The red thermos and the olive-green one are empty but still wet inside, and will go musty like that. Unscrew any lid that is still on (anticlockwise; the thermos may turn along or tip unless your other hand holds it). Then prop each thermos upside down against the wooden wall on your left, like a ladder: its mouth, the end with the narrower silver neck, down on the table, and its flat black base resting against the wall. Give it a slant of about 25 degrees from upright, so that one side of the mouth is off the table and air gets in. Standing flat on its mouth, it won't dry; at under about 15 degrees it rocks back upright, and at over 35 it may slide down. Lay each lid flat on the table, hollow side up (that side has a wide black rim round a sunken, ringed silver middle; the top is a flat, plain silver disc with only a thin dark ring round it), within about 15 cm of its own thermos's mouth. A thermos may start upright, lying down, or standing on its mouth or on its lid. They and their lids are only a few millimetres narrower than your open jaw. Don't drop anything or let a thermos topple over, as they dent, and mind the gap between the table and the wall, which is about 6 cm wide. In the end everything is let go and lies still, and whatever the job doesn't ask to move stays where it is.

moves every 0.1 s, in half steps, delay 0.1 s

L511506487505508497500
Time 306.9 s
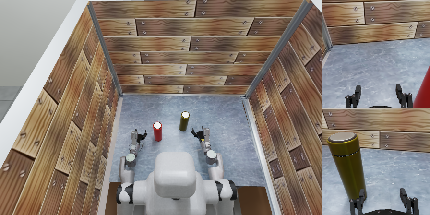C556 R562788395483526595599501517071e581779254 L452792393515525596599499485070e439784251

L522512473509516497500
L543530453514530496500
L567534440522540492500
L576542437519542494500
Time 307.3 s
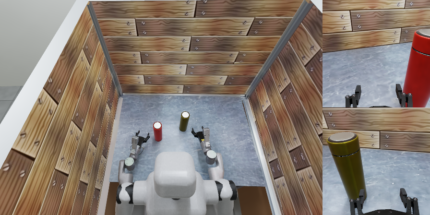C556 R562788395483526595599501517071e581779254 L460792387532513594595498468070e436782246

L585542442517540493500
L568528462513530494500
L547520478508518496500
L523506493504508499500
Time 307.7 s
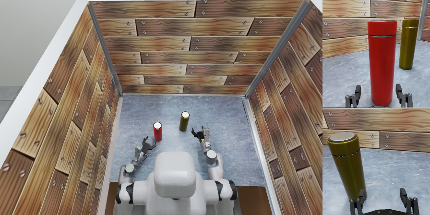C556 R562788395483526595599501517071e581779254 L474798377554501584584499446070e432780244

L509504499
hold
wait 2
L504498506
L506494513
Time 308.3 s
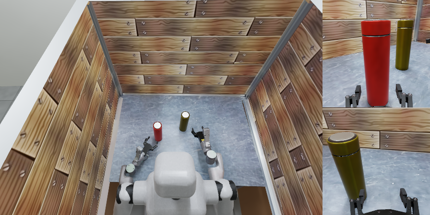C556 R562788395483526595599501517071e581779254 L477799376556500583583499444070e432781245

L512492521
L515492526
L523496537
L529498546
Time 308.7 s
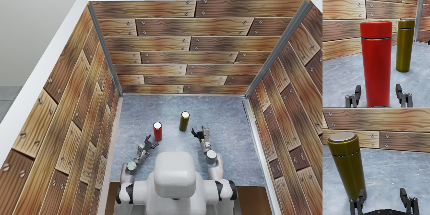C556 R562788395483526595599501517071e581779254 L479798381556500583583499444070e433782249

L528496541
L524494535
L516496527
L513496519
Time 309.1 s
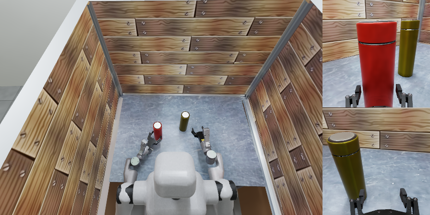C556 R562788395483526595599501517071e581779254 L484798388556500583583499444070e436785256

L507500511
L506500508
L503500505
hold
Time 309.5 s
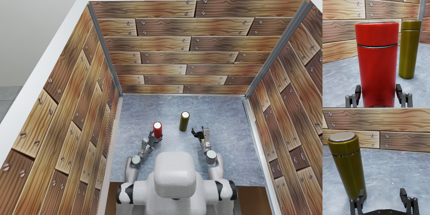C556 R562788395483526595599501517071e581779254 L485798390556500583583499444070e437786258

hold
hold
L500500500500500500472
L500500500500500500472
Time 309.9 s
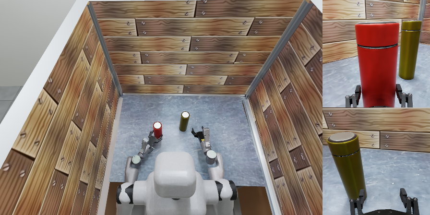C556 R562788395483526595599501517071e580779254 L485798390556500583583499444068e437786258

L500500500500500500477
L500500500500500500477
L500500500500500500477
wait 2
R485500495501498511500 L500490500
R468498487499496521500 L500480500
R439500475499494542500 L487462502509502510490
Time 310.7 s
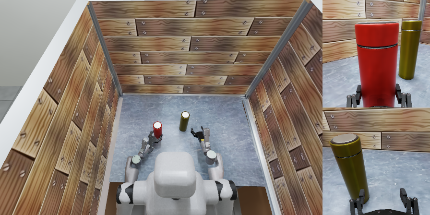C556 R560788394481525595598506518071e579779253 L486797390556500583583499444066e436786258

R415496465498490556500 L471448505519502519490
R389500454490484573500e469492466 L454446510537502540490
R376500448487480584500e479490470 L449448514551504555490
R373506445478476583500 L446464516561502569490
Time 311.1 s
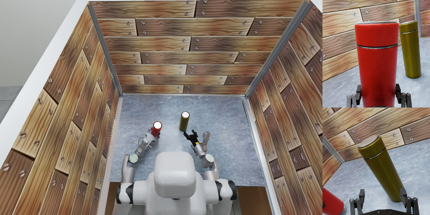C556 R541786387463515591583549526071e572779248 L480789391558497581579527445066e431785260

R373510445472472583500 L446476516571500579490
R375504445468468582500e484500499 L456484511575500580490
R379506447463466578500e497504508 L461484510577498579490
R393508454464466564500 L470486509568498567490
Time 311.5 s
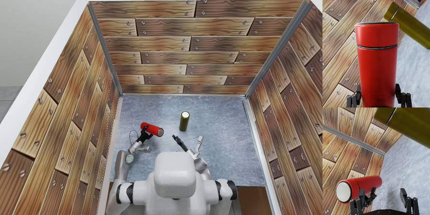C556 R515786376438502579532592523071e566778246 L471786394562491578544586475066e423782264

R406504460465468554500 L473486510561496558490
R435502474475478538500e508508520 L480488508544496540490
R456500485484486524500e529508520 L485490506530498525490
R480506491491490508500 L493492502515500511490
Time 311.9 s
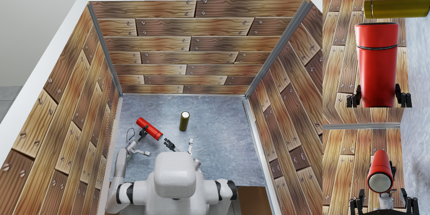C556 R499786369426493567496600505071e564779248 L467785395565486575510599510066e421782268

R492502497 L497494501
L500494500
L499494502
L499494502
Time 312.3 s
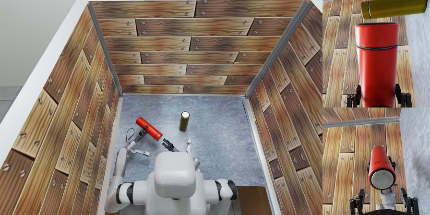C556 R496787368423493564492600501071e567780250 L467785395565485574505599516066e420782269

L500494500
L498496499
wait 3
R499502508502502501500
R499502516
R491500520504502501500e528508530
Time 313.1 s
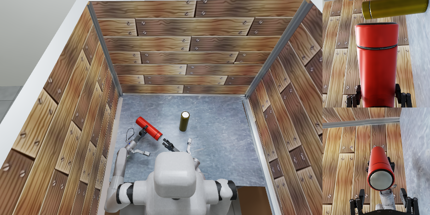C556 R497787368424493564492600502071e567780250 L466784395565484574505598517066e420782269

R486496523e535510535
R475500523
R468496527
R468492525e506510540
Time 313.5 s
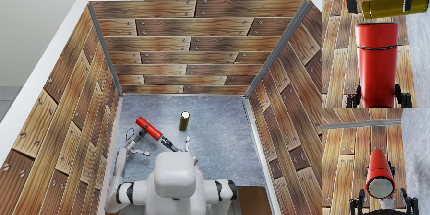C556 R493787373424492565492600503071e571782257 L466784395565484574505598517066e420782269

R473492523e516508539
R482496515
R485496512
R491498508
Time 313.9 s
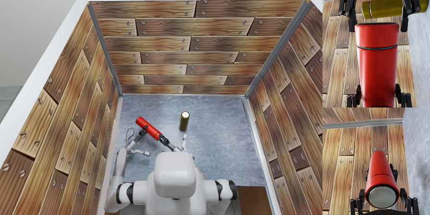C556 R489786377424491565492600503071e572783263 L466784395565484574505598517066e420782269

R494498504e521500518
R497500503e524500516
hold
hold
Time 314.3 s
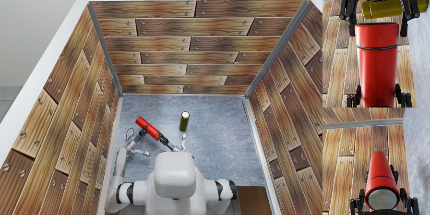C556 R488786378424491565491600503071e574783265 L466784395565484574505598517066e420782269

hold
hold
R500498500500500500472
R500498500500500500472
R500500500500500500475
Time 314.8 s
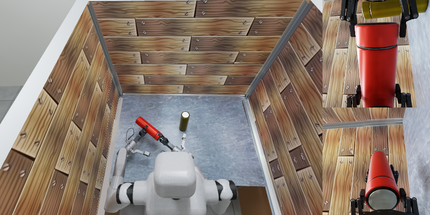C556 R488786378424491565491600503068e574783266 L466784395565484574505598517066e420782269

R500500500500500500475
R500500500500500500475
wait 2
R500500500521502482490
R500500500542504463490
R500500500563506445490
R501500498577508433490
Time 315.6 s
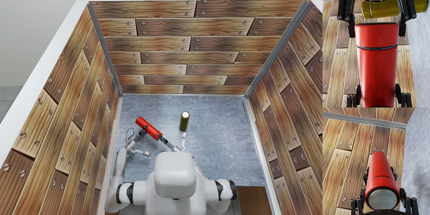C556 R487786378424491565510596525068e577783267 L466784395565484574505598517066e420782269

R503500499582508431490
R503502499582508431490
R503504499582508431490
R505504497580508430490
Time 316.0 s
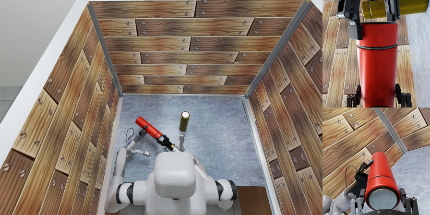C556 R487786378424491565553548570068e586782273 L466784395565484574505598517066e420782269

R509504497569508439490
R510504495560508448490
R507504498532504473490
R504504499506500494490
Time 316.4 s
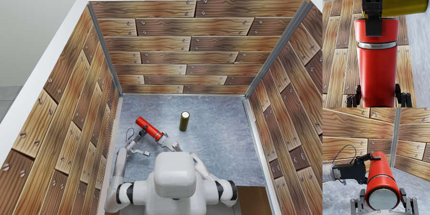C556 R488786377424491564565490575068e592780276 L466784395565484574505598517066e420782269

R504504501
R503504503
R501504503
R501504503
R501504503
R501504503
R502504501
R502504501
R502504501
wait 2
R504502499 L497498503
R508504496 L494498504
R511502491 L488496511
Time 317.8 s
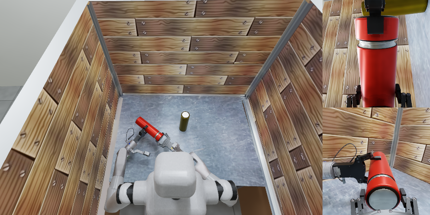C556 R489786377424491564565486575068e593779277 L466784395565485574505599516066e420782269

R515500486 L482494515
R518500483 L473492523501492503490
R516500482 L467494529502486507490
R510492484 L459502539501472517490
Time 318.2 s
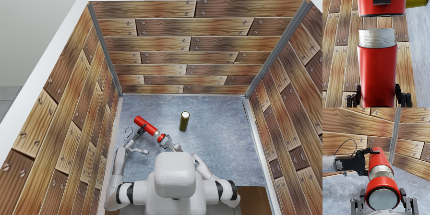C556 R493788375424493565565486575068e595778274 L462784399563485576503598517066e419782270

R504486487 L454504544501460523490
R501486492 L449504546498448531490
R497486495 L442506552494440538490
R495484496 L441502556490440543490
